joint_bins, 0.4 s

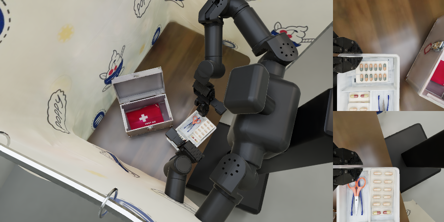R joints -102 -39 133 -147 -7 34 47, 164 -72 104, -20 9 -98, 41 91 0, 8. L joints -58 71 -92 -145 123 33 71, 204 162 102, 17 -9 -98, -41 -91 1, 9. Camera 198 358 1292, 12 -30 -95, -92 -38 0

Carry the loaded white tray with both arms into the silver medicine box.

119 133 75 128 81 144 147 0 85 148 156 140 182 185 116 0
